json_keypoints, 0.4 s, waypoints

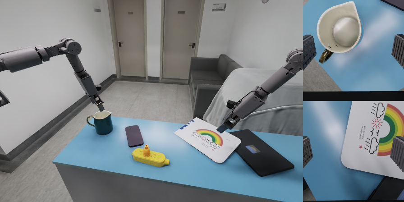R 537 -297 186, 27 33 -90, 77 -64 0, 81. L 696 282 189, 22 -13 -97, -75 -66 -8, 81. Base. Head 0 28. Camera 48 1 574, 88 1 -48, 0 -100 -1
{"right": {"points": [503.8, -337.1, 294.9, 497.8, -265.2, 186.6, 575.3, -329.3, 186.4]}, "left": {"points": [670.3, 297.5, 305.1, 658.5, 248.4, 185.2, 733.7, 314.8, 192.8]}, "base": [0.0, 0.0, 0.000], "head": [0.000, 0.491]}

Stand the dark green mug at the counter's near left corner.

{"right": {"points": [504.2, -338.9, 294.4, 497.5, -265.7, 187.0, 575.7, -329.0, 186.1]}, "left": {"points": [670.7, 297.6, 305.2, 658.4, 248.5, 185.3, 733.9, 314.5, 192.7]}, "base": [19.4, -0.9, 0.010]}
